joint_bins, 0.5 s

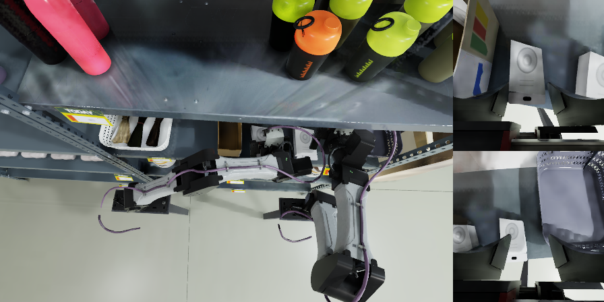R joints -17 41 21 -14 -10 -7, 252 -358 101, 84 -7 -53, -8 -100 1, 87. L joints -78 144 120 -62 -56 -86, 224 -148 26, 82 13 -56, 18 -98 2, 87. Camera -59 -11 831, 31 1 -95, 5 -100 0

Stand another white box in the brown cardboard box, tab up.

128 128 128 128 128 128 255 128 131 131 124 127 128 132
